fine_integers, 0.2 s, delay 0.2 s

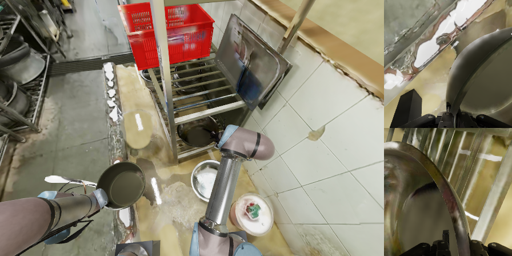R 735 -287 261, 35 28 -89, -71 -54 -45, 21. L 258 419 459, 1 -39 -92, 87 -46 20, 4. Camera 133 -9 1432, 53 -8 -85, -8 -100 4
73505,-28668,26106,-24296,12016,-2724,2145,25825,41867,45950,24017,13938,-2756,446

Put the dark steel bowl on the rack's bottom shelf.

72335,-29622,28949,-24322,12040,-2658,2167,25823,41871,45959,24017,13937,-2742,1
